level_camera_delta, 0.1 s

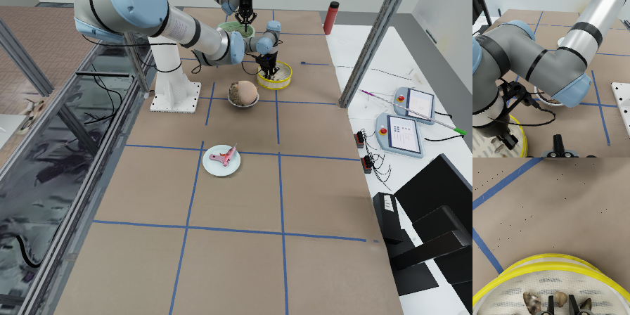R 202 952 1304, 1 100 1, -78 0 63, 22. L 54 698 1390, 1 71 -71, -100 0 -2, 0. Camera 995, 0 82 58, 100 0 0

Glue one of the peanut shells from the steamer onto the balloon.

R500500499500500500498 L500500500
